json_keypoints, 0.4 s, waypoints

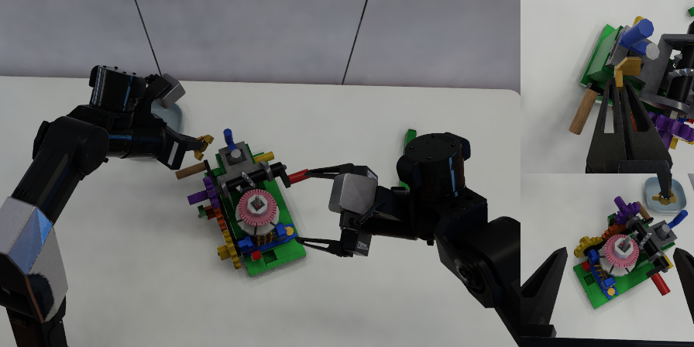R 271 -57 287, 21 85 -49, 98 -15 15, 87. L 419 125 165, 30 -65 -70, -63 -69 36, 5. Camera 71 4 894, 38 1 -93, 3 -100 0
{"right": {"points": [245.9, -158.9, 346.0, 218.6, -49.1, 279.2, 322.9, -65.3, 295.4]}, "left": {"points": [382.5, 202.1, 248.8, 411.2, 115.9, 169.3, 427.0, 133.1, 160.4]}}

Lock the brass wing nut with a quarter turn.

{"right": {"points": [246.0, -158.9, 345.7, 219.1, -49.2, 278.8, 323.0, -65.5, 294.9]}, "left": {"points": [346.9, 165.1, 258.4, 368.0, 57.7, 208.3, 377.3, 68.1, 194.0]}}
